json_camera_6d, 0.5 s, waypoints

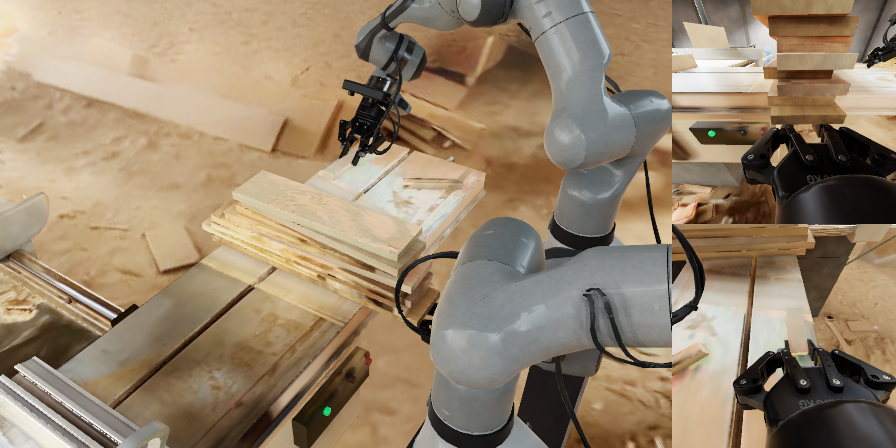R 34 -168 1667, -44 90 -6, -80 -36 49, 35. L 157 177 1260, -81 -12 57, 55 -49 68, 39. Camera 866, 0 -81 -59
{"right": {"position": [0.034, -0.168, 1.667], "rotation": [-0.419, -0.258, -0.871, -0.797, -0.355, 0.489], "gripper": 0.035}, "left": {"position": [0.157, 0.177, 1.260], "rotation": [-0.199, -0.862, -0.465, 0.548, -0.492, 0.677], "gripper": 0.039}}

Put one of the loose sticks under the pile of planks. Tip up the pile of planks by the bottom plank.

{"right": {"position": [0.041, -0.174, 1.643], "rotation": [-0.419, -0.257, -0.871, -0.797, -0.355, 0.488], "gripper": 0.000}, "left": {"position": [0.154, 0.141, 1.235], "rotation": [-0.195, -0.862, -0.467, 0.548, -0.491, 0.678], "gripper": 0.039}}
